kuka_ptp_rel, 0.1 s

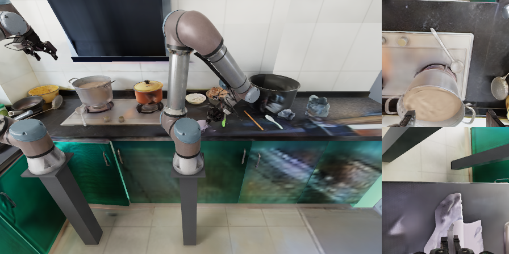R joints 30 -82 128 -101 -70 -63, 332 -471 58, 3 64 -77, 4 77 64, 9. L joints 72 -127 112 -102 -82 -16, 370 412 431, 48 0 -88, -1 100 -1, 88. Camera -656 -371 676, 83 1 -56, 1 -100 0

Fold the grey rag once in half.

R: PTP_REL {A1 -0.01, A2 0.14, A3 0.04, A4 -0.17, A5 -0.01, A6 -0.01}
R: GRIP(0.1)
